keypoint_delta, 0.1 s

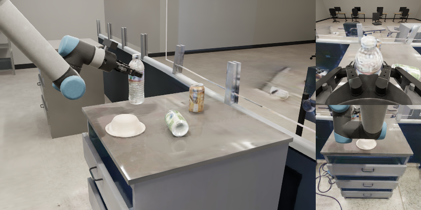R -87 289 1149, 80 44 41, 45 0 -89, 60. Camera 476, 0 35 94, 100 0 0

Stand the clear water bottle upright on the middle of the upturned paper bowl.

R484490384472497519486497552
